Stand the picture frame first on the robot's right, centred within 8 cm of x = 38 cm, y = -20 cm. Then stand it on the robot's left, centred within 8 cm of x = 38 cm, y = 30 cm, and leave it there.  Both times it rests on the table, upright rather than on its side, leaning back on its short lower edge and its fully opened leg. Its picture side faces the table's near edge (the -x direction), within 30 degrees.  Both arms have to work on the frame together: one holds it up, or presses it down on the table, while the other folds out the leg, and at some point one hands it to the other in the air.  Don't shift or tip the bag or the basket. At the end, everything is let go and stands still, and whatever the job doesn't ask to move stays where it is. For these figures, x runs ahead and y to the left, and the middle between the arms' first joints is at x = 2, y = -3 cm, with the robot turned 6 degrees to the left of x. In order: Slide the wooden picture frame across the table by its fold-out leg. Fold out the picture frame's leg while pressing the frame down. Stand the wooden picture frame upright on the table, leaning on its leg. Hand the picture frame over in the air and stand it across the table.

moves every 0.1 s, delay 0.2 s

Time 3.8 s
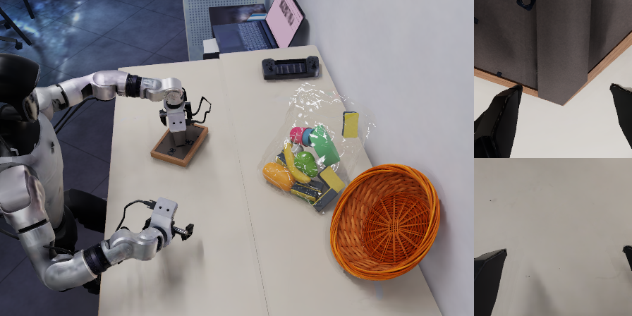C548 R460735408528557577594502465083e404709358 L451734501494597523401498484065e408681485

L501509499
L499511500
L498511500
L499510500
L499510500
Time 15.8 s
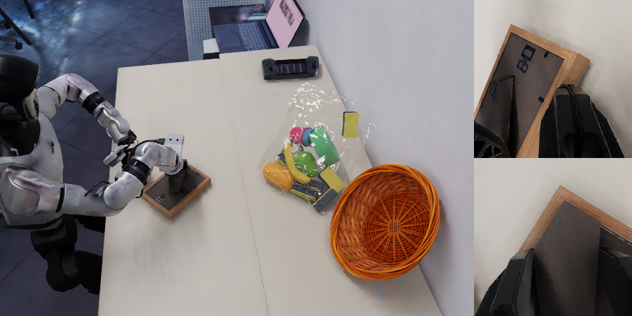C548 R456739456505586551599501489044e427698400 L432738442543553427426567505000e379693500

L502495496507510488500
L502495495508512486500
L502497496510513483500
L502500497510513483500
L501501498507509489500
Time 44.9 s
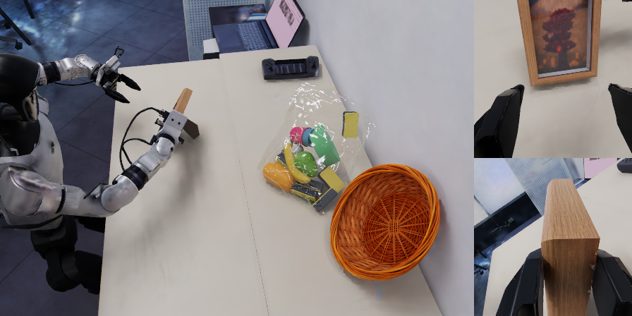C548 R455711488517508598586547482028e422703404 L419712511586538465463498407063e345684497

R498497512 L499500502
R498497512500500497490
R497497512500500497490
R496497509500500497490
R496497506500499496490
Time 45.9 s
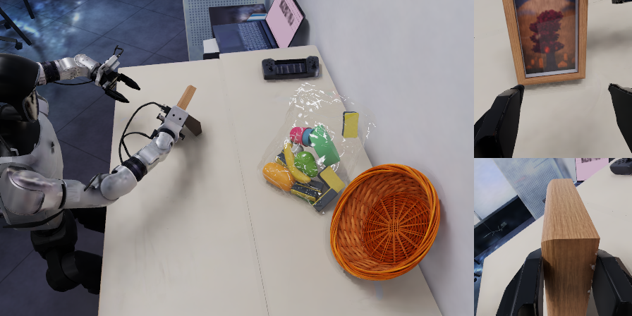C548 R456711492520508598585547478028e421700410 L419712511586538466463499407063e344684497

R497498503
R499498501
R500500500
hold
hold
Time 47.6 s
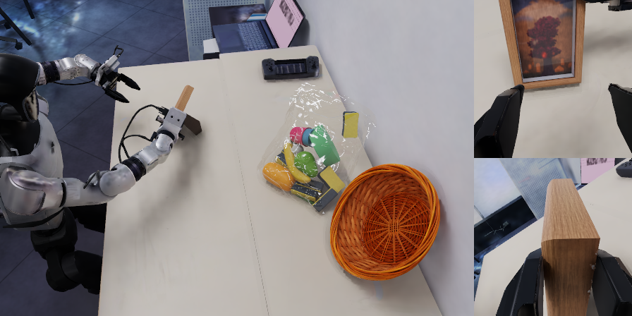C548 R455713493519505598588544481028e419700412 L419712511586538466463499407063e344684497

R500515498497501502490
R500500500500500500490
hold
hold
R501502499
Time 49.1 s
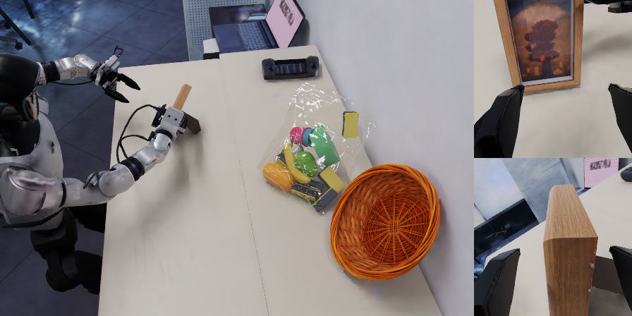C548 R453713494518503598588543482064e419701411 L419712511586538466463499407063e344684497

R498497492
R497491485
R493478475
R490470471
R487467472502498500500
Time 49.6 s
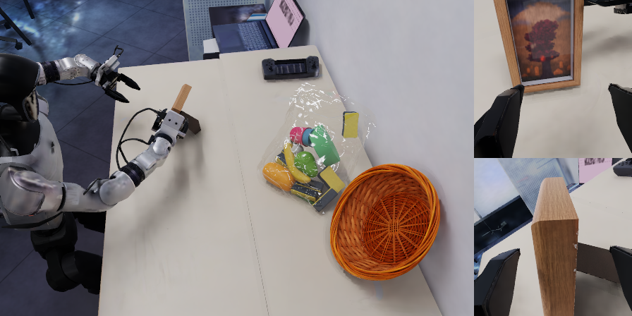C548 R454713489520506598588544479064e420704405 L419712511586538466463499407063e344684497

R489469474502498500500
R492477485503498501500
R497486493
R501494498
R503496498
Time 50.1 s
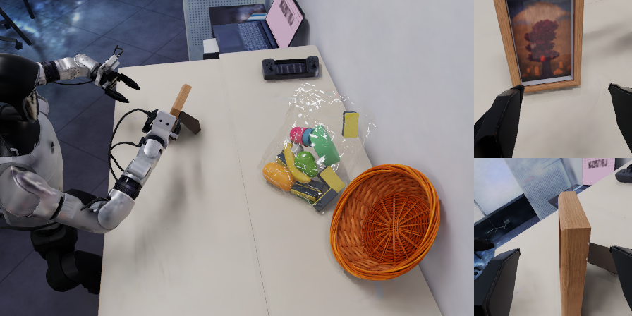C548 R450704480518505598588543482064e422707394 L419712511586538466463499407063e344684497

R503496498
R503496498
R502497499
R501498499
hold
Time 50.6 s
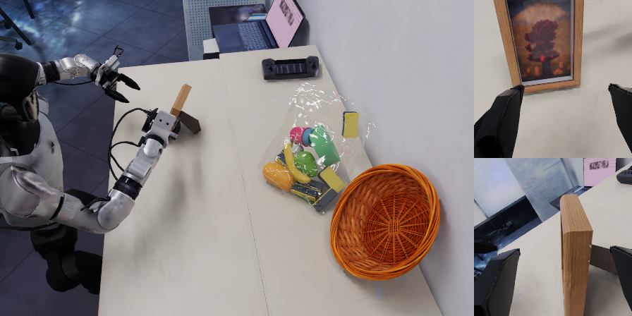C548 R450703479518504598588544482064e422707394 L419712511586538466463499407063e344684497

hold
hold
hold
hold
hold
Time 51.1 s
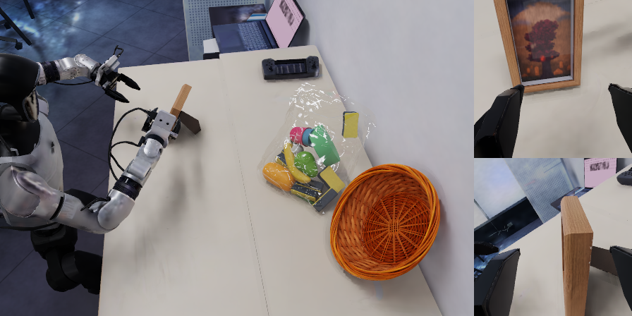C548 R450703479518504598588544482064e421707394 L419712511586538466463499407063e344684497

hold
hold
hold
hold
hold
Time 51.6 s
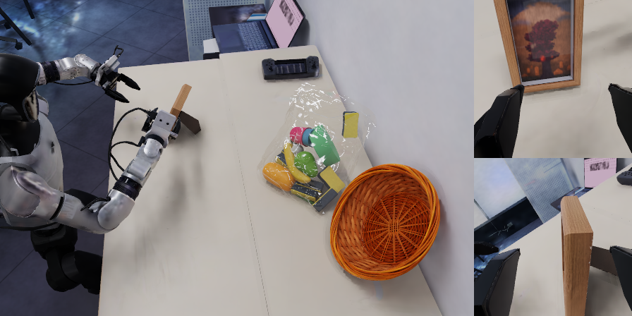C548 R450703479518504598588544482064e421707394 L419712511586538466463499407063e344684497

hold
hold
hold
hold
hold
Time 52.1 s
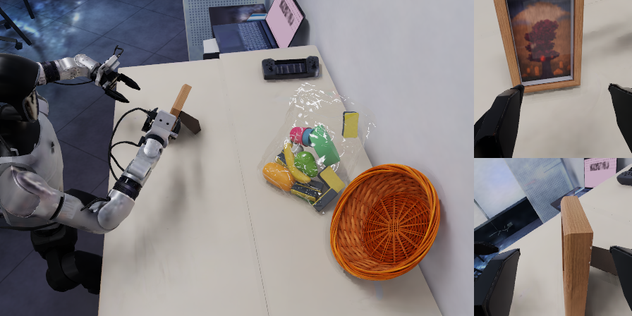C548 R450703479518504598588544482064e421707394 L419712511586538466463499407063e344684497

done
